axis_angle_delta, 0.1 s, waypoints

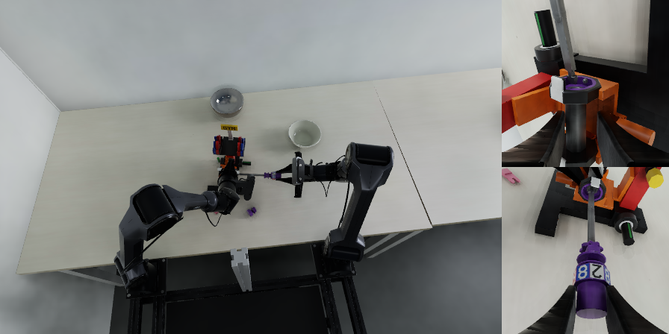R 301 -169 58, 25 83 -50, 96 -14 26, 22. L 322 23 62, 72 2 -69, -67 29 -69, 25. Camera -156 -33 998, 47 -3 -88, -9 -100 -1

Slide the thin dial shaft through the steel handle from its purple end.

right position: 0.0 0.0 0.1; rotation: -0.06 0.98 -0.18 0.5; gripper: 0.0
left position: 0.6 0.0 0.1; rotation: -0.55 -0.35 0.76 1.4; gripper: 2.6
